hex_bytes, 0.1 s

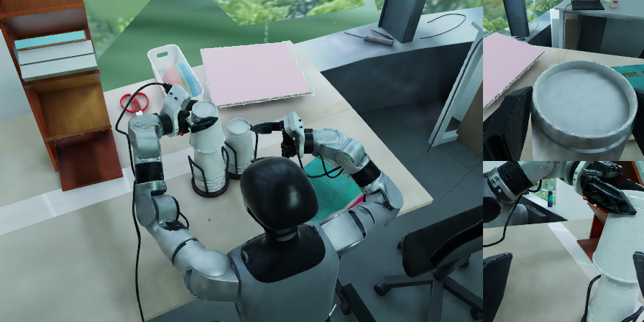R 36 834 731, -100 1 -2, -2 -8 100, 84. L -77 818 824, 78 22 58, 60 -1 -80, 62. Camera 1117, 1 77 63, 100 -1 0

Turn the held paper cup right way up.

7F880782080080080000080A8A37F57A580882B641
